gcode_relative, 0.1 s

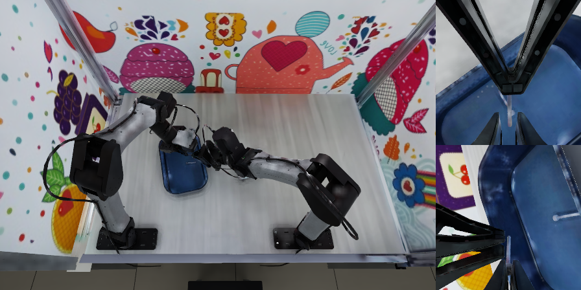R 272 72 116, 29 77 -57, -20 -53 -82, 6. L 290 108 110, -21 -48 -85, -92 38 1, 14. Camera -90 0 901, 46 -1 -89, 0 -100 1

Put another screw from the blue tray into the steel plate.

T1 G91 G1 X-3.6 Y-14.3 Z2.2 A-1.2 B0.5 C-0.1 S0.0
T2 G91 G1 X-0.1 Y1.2 Z3.2 A1.3 B0.3 C0.8 S13.5
